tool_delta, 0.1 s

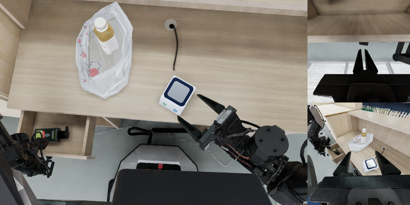R 92 535 111, -71 23 66, 68 0 73, 68. L -407 882 -53, -2 98 -19, 100 1 -8, 6. Camera 837, 0 97 23, 100 0 0

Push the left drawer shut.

R500500500500500500499 L502500506501500500499
